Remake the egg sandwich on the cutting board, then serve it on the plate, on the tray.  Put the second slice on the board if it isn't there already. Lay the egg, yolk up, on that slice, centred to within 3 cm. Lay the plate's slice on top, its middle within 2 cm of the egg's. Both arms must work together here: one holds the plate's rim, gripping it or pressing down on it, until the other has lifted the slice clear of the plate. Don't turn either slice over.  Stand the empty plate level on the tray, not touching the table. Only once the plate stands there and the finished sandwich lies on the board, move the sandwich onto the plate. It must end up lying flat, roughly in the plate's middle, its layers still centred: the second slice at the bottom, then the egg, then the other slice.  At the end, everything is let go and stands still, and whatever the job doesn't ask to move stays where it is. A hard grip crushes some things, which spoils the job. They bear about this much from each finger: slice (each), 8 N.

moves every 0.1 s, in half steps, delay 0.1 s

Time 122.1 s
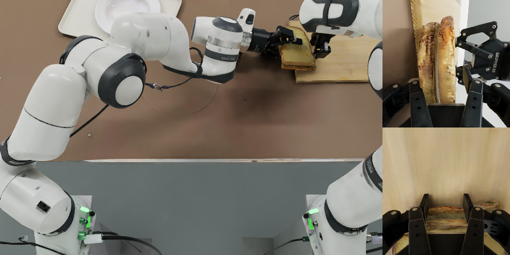C566 R602762433494600500500500400050e604630335 L588753432596528501528404501055e453678363

R498502492 L502498502
R498502492
R498502492
R498502492
R498498492 L502500502500500500480
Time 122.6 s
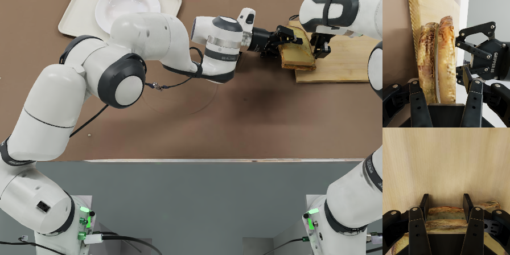C566 R602762433494600500500500400050e604630335 L588753432596528501528404501055e452678363

R498496492 L502500502500500500480
R498496492 L502500502500500500481
R498496492 L502500502500500500495
R498496492 L502494500500500496500
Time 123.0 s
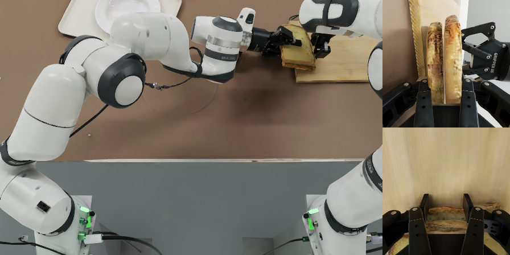C566 R602762433494600500500500400050e604630335 L588753432596528501528404501035e452678363

R498496492 L502486500502500490500
R510492492 L500478500502500486500
R520488492 L500472500500502482500
R534464492 L496460500498502480500
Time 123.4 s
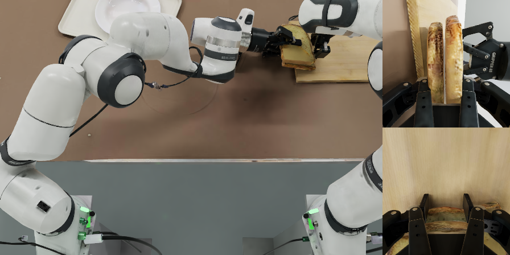C566 R601762433495600500500500400050e604630334 L588752432597524501524403500036e452678364

R548442492 L494450502498500478500
R558420490498500500538 L490442500498500480500
R560404490498500500538 L484444500500500486500
R550416492498500500535 L480462498500500494500
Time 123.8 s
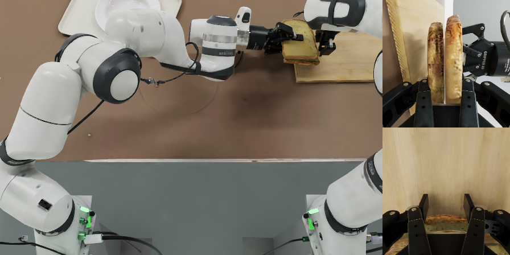C566 R606755433495600501500501400065e606629330 L588744432599514501514401500036e449677365

R548416496498498500522 L478468496500500496500
R546424496498498500509 L476470494
R548428498 L478472494500500498500
R542446500 L480482494
